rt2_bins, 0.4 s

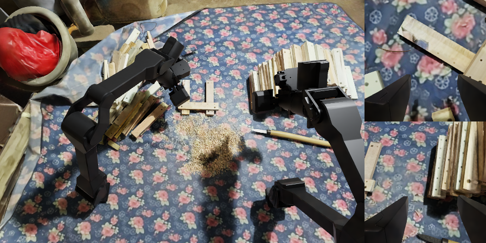R 292 -261 202, 61 11 -79, 17 -99 0, 45. L 387 54 81, 24 -24 -94, -85 -52 -9, 44. Camera -40 4 781, 38 3 -93, 3 -100 -1

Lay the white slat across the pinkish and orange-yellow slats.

0 128 128 128 128 128 128 122 150 186 140 131 116 190 121
